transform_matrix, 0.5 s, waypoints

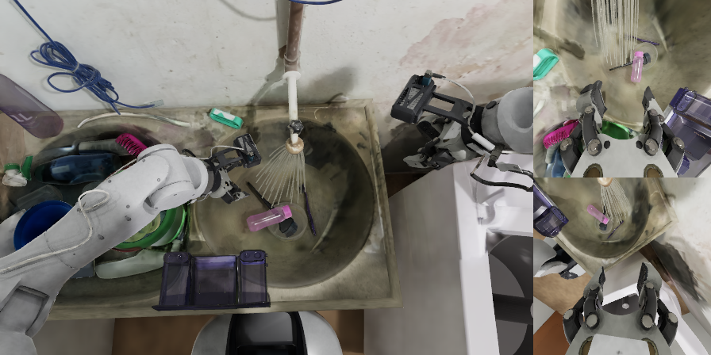R 448 -277 334, 20 29 -93, 80 -59 -1, 60. L 459 61 111, 21 -46 -87, -91 -42 0, 65. Camera 239 -2 854, 30 -1 -96, -3 -100 0
right matrix: 0.558 0.805 0.203 0.448 0.750 -0.593 0.291 -0.277 0.355 -0.010 -0.935 0.334; gripper: 0.060
left matrix: 0.364 -0.908 0.209 0.459 -0.785 -0.419 -0.456 0.061 0.501 0.002 -0.865 0.111; gripper: 0.065

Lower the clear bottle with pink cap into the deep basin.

done
